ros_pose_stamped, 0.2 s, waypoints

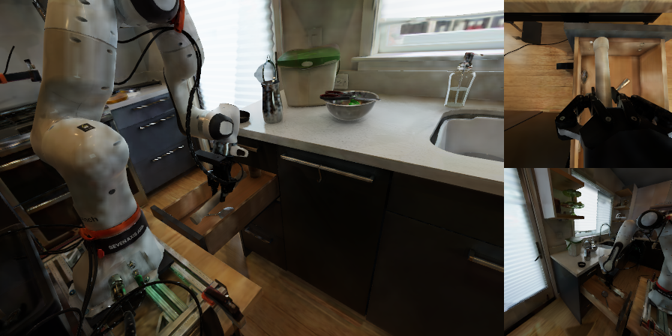R 354 82 -184, -41 -1 -91, -2 100 0, 37. Camera -100 -567 370, 62 61 -50, 64 -76 -13
pose: {position: {x: 0.3543, y: 0.0821, z: -0.1840}, orientation: {x: 0.009, y: -0.978, z: 0.002, w: 0.210}}
gripper: {position: 0.0369}

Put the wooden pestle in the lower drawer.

pose: {position: {x: 0.3616, y: 0.0858, z: -0.2024}, orientation: {x: -0.004, y: -0.975, z: 0.002, w: 0.224}}
gripper: {position: 0.0000}
